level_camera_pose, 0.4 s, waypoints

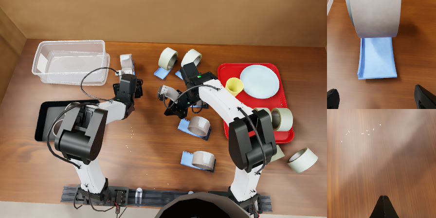R 12 785 315, -62 77 -15, 20 34 92, 0. L -161 844 479, -10 62 78, 99 0 13, 72. Camera 908, 0 92 39, 100 0 0
R503696329438577485520534592000 L460711370490562578599500513072

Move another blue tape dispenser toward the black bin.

L458722380489562577599500514072
